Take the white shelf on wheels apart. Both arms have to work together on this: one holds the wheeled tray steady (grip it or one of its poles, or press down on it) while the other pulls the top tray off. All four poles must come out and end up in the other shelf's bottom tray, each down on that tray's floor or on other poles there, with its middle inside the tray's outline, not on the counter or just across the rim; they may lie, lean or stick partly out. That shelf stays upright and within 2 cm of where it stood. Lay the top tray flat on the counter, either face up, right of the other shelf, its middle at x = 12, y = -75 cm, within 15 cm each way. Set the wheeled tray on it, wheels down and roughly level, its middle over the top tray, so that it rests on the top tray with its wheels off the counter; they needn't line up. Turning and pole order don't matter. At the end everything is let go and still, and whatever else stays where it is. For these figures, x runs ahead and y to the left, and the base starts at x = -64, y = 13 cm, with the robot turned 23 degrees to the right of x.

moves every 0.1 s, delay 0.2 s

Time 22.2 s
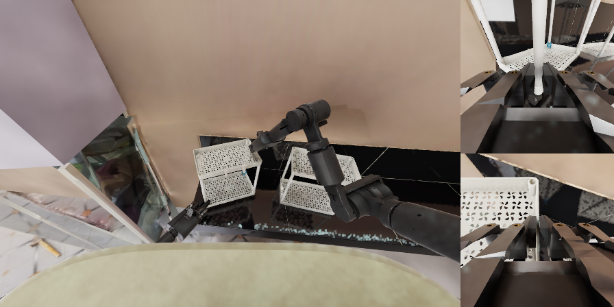C545 R528629388484583554596499529004e580601302 L470684351552526581584500446010e401637218 E500545

R500485500
R500493500
hold
hold
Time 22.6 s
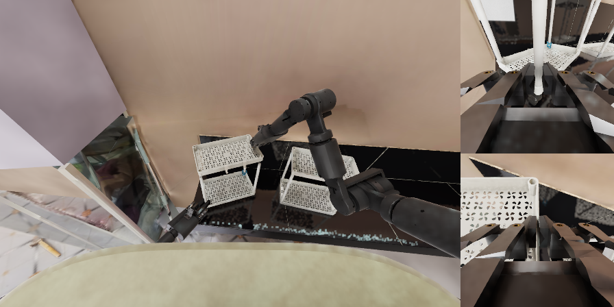C545 R528622388484583554596499530004e579598305 L470684351552526581584500446010e401637218 E500545

hold
R506498500
R514496500500501500497
R531495500500503500497
R545494499500504500497
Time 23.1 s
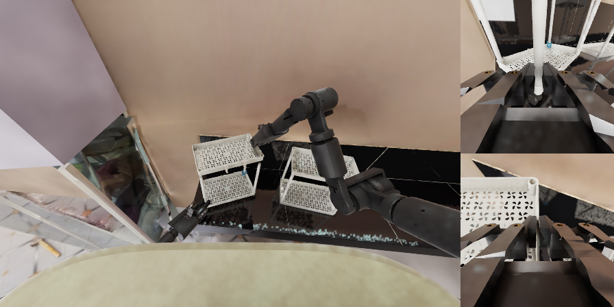C545 R529621387484583554595499530004e580598305 L470684351552526581584500446010e401637218 E500545

R556497497500506500497
R564499496500507500497
R567501496500506500497
R568500496500506500497
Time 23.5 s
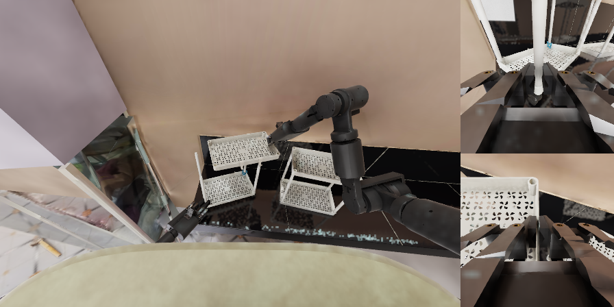C545 R549618387487582555597500523004e591600305 L470684351552526581584500446010e401637218 E500545

R568500494500507500497
R567499493500508500497
R565499492499508500497
R565498492500507500497
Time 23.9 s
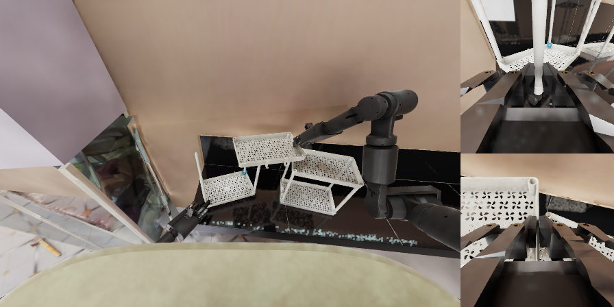C545 R578617384492582556599500514004e608603303 L470684351552526581584500446010e401637218 E500545

R567497490500508500497
R567497488500509499497e542497486
R566497486500510499497e541497484
R564498485499510500497
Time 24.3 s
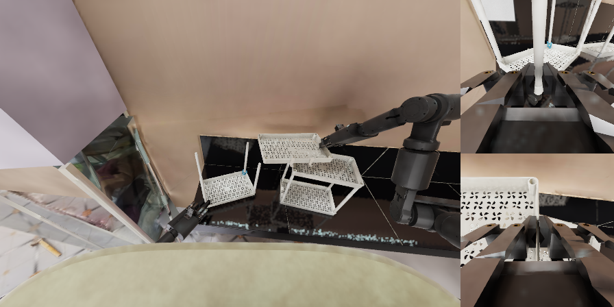C545 R606616381499582557600500502004e623604298 L470684351552526581584500446010e401637218 E500545

R565498482499511500497
R565498480500512500497
R562499477500513500497
R562499474500514500497
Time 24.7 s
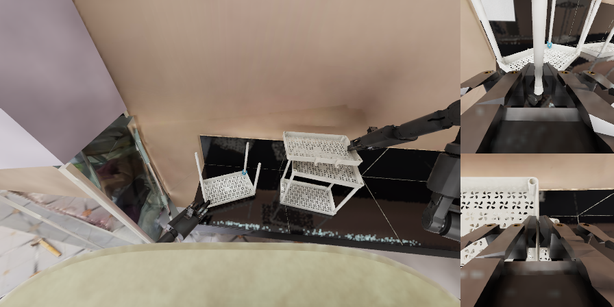C545 R630615375507583556599500488004e637602292 L470684351552526581584500446010e401637218 E500545

R561499471499516499497
R560500468499517499497
R558501466499518500497e523498475
R557502464499519500497e522498475
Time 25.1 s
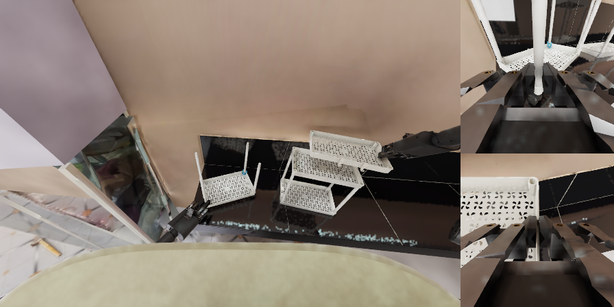C545 R659614362520583552594500465004e648602282 L470684351552526581584500446010e401637218 E500545

R555504462499519500497
R555505461499521500497
R554510460499523500497
R552514459499525500497
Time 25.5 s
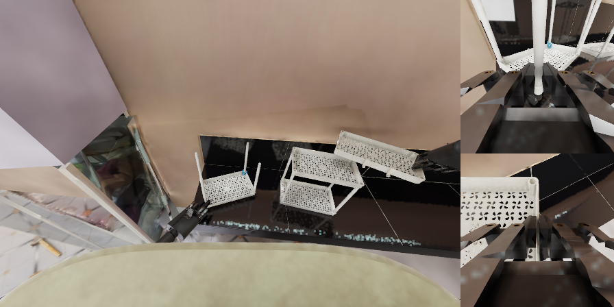C545 R683615347533583544580499440004e656602273 L470684351552526581584500446010e401637218 E500545

R545528464499525500497
R539539469499525500497
R530552478499519500497
R524559485500514499497
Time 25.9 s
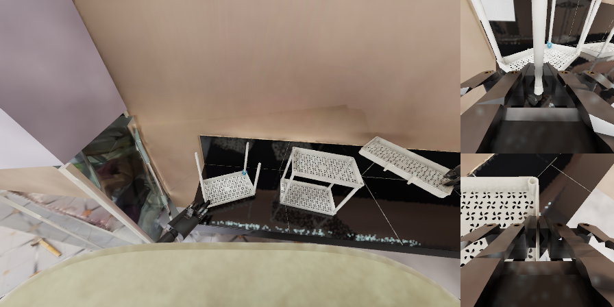C545 R704623331547584528553499415004e656606266 L470684351552526581584500446010e401637218 E500545

R518563489500510499497
R515566492500507499497
R513565493500505499497
R511566493501504499497
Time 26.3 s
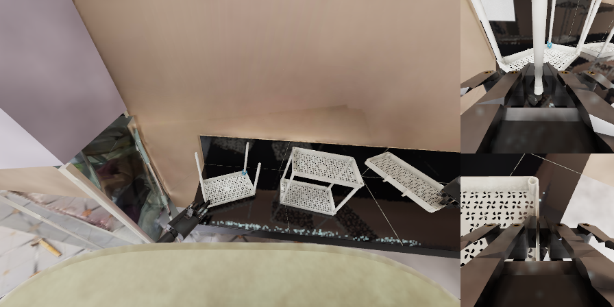C545 R714647325552583519534499406004e648618258 L470684351552526581584500446010e401637218 E500545

R510566494501503500497
R509567495500503500497
R507559497
R504552498501501500497
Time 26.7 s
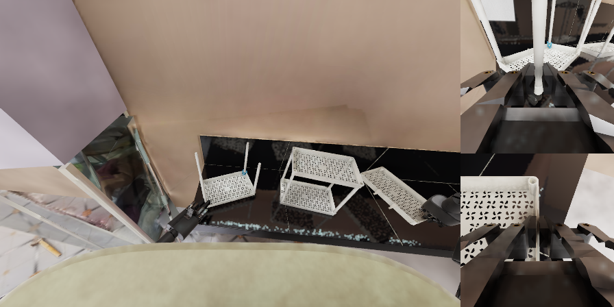C545 R720675323554583516529500404004e639626252 L470684351552526581584500446010e401637218 E500545

R503536498
R501522499
R501510500500501500514
R500503500500501500513
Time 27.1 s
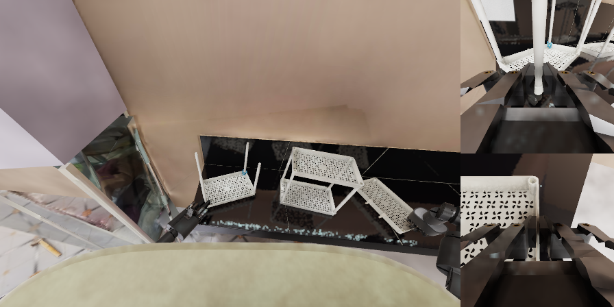C545 R721695321554583515527500404004e635629250 L470684351552526581584500446010e401637218 E500545

R500500501500500500528
R500500500500500500521
R500500500500500500513
hold
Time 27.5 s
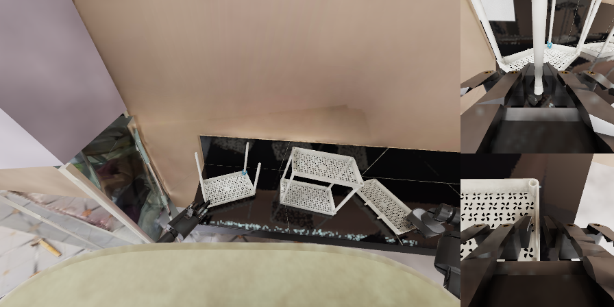C545 R721696321554583515526500403025e634629250 L470684351552526581584500446010e401637218 E500545

hold
hold
R497494499500499499500 L500501500500500500523
R494487498 L500501500500500500523
R488483499501495496500 L500501500500500500521
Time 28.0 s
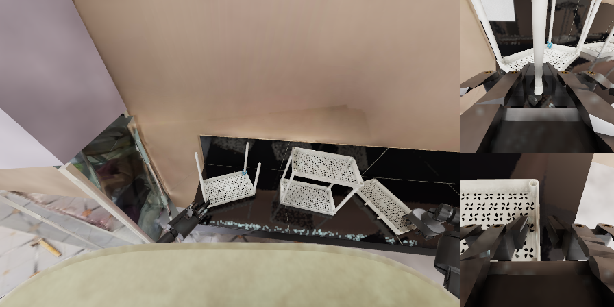C545 R721695322554582515527500404031e634629249 L470684351552526581584500446011e401637218 E500545

R482481500503492493500 L500501500500500500506
R465486502505486490500 L503503504
R450491504507480487500 L507506509500501500500
R439499504508477489500 L505509508
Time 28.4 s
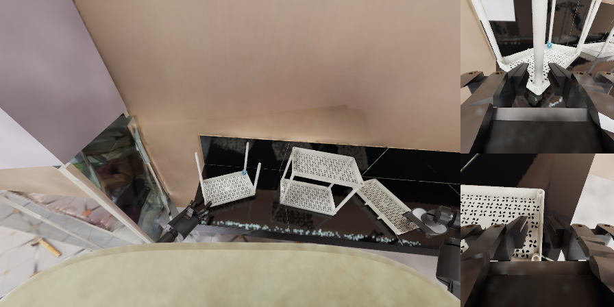C545 R715687323560576524536501407031e630632240 L470685351552526581584500446031e401637218 E500545

R434503504508477490500 L502511504501501499500
R433506506508478492500 L500506501
R431508506508478493500 L500502500
R433507507508478494500e480487458
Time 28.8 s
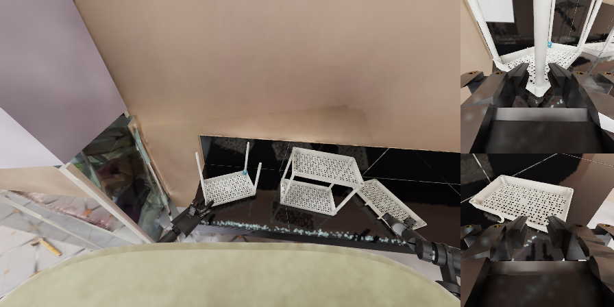C545 R689685326558562553565504424031e618633213 L472687353554525581583499445031e403638222 E500545

R434506507508478495500
R433507506509480497500
R432507506509480497500
R432505506508479497505
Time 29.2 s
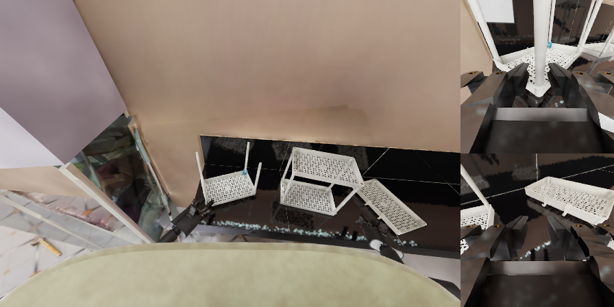C545 R660687330542548577586505450031e612628196 L472687354554524581583499445031e403638222 E500545

R432504506508479498505
R433502506509480499505
R432502505509481499500
R432499506508481500500
